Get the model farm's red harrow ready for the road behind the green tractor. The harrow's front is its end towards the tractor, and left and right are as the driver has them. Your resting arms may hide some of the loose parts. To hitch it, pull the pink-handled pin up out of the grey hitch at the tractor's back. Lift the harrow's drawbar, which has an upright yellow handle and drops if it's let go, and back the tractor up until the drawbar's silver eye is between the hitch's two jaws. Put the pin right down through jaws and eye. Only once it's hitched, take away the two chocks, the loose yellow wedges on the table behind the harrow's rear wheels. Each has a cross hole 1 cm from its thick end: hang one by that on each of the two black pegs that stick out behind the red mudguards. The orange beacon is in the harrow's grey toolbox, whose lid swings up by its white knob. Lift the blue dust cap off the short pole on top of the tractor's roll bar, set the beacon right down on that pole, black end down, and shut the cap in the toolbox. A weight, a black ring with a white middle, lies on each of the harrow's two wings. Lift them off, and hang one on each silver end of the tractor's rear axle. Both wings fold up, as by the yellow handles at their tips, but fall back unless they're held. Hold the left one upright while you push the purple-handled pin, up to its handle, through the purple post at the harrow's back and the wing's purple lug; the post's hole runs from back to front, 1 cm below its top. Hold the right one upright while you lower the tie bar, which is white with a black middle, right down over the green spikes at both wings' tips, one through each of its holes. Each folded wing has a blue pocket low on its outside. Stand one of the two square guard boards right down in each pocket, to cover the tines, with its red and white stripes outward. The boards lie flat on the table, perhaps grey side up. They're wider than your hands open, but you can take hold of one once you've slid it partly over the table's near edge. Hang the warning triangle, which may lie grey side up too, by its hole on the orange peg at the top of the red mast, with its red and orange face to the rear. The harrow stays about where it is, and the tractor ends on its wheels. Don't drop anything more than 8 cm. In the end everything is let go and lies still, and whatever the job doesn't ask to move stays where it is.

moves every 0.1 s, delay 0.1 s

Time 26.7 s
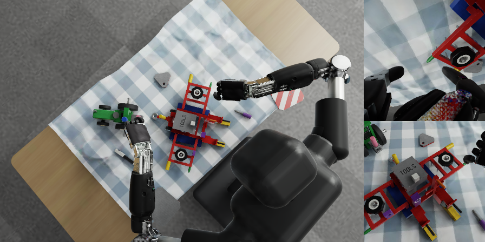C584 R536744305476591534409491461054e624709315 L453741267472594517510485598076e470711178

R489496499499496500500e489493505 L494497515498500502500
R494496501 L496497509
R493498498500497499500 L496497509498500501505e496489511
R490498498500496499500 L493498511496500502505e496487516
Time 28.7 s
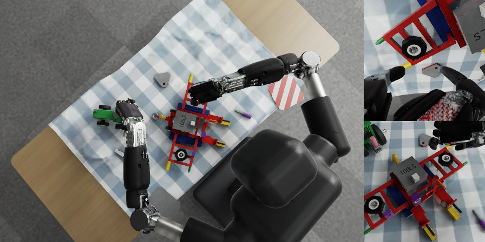C584 R512740300471593522427494432049e599708318 L444740281463593503508500600078e469702198

R486499495499495499500e485495499
R486500495499495499500e484494499
R486500496500494499500 Le498491501
R488500496500495499500 Le498490501
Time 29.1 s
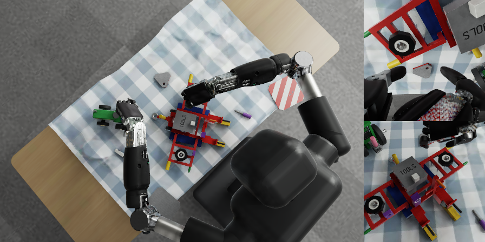C584 R506740298472594519433495426048e592707317 L445741281464593503508500600078e469702198

R489500496500496499500 L499498500
R488502495500495499500
R487503494500495498500
R487503494500495498500
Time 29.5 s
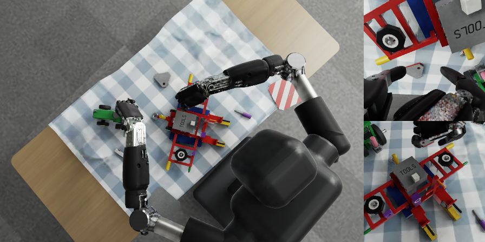C584 R501741296472595517438496422048e586708316 L444741281463593503508500600078e469700198

R487502494499495498500
R487502494499496499500
R487502494500496499500 Le499492501
R492501496500497499500 Le499491501
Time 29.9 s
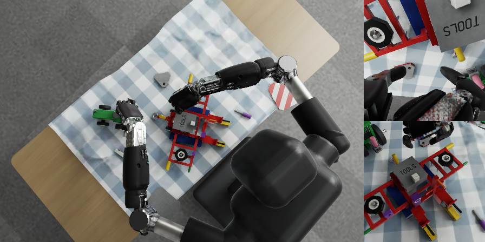C584 R496742293474595515443497418048e580708314 L445741281464593503508500600078e469699198

R493503496500497499495 L498498500
R491505494500496498495
R489506492500496498500
R489505493500496498500
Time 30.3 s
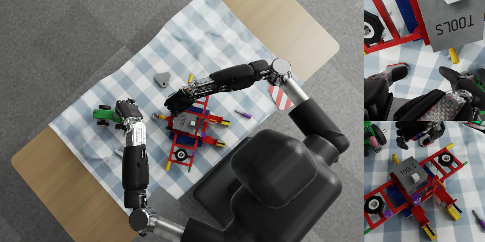C584 R492744291476596514448499415043e575708312 L444740281463593503508500600078e469698199

R490506493500496498500
R489506493500496498500
R490506493500496498500
R491505493500497498500 Le499493501
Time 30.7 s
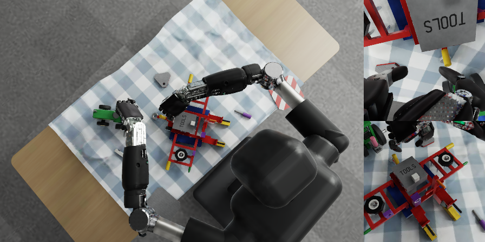C584 R488747288478597512453501412043e570709309 L444741281464593503508500600078e469697199

R492505494500498498500e489494494 Le499492501
R494505494500498498500e490493495
R495505495
R495506495500498499500
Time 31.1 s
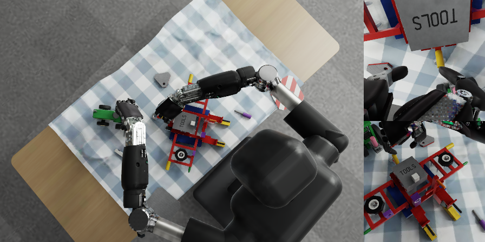C584 R485749285481597512456502410043e565708306 L444740281463593503508500600079e469696199

R495505496
R496504496500499499500
R497503496500499498500
R497503497e494493497
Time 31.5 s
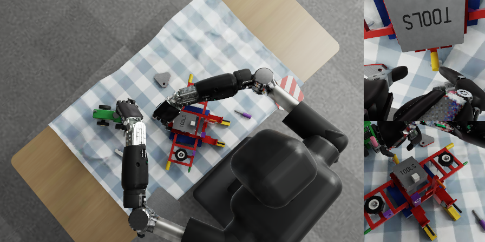C584 R483751284482598512458503409043e563708304 L444741281464593503508500600079e469696199

R497503497500499499500e495492498
R497502498 Le500493501
R498502497500499500500 Le500493501
R498502498500499500500
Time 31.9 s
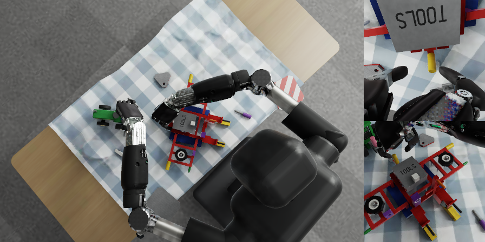C584 R482753282484598512459504409043e560707303 L445741281464593503508500600079e468695199

R498502498500499499500
R498502498 L501502499
R498502497
R498502497500499499500e495492498
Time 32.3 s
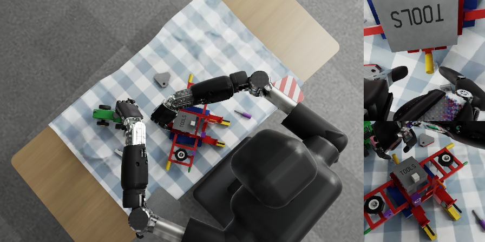C584 R482754282485598512460505408043e559707302 L444741281464593503508500600079e468694199

R498502498e495491497
R497501499
R498502498499499500500
R498502498
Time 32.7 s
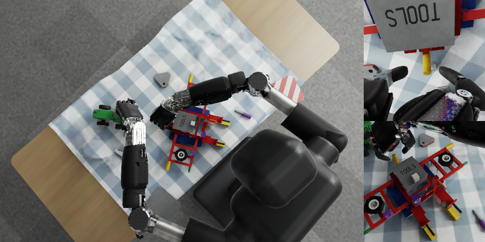C584 R481755281485598512461505408043e558705301 L444741281464593503508500600079e468694199

R498501499 Le500494502
Le500494502
hold
hold
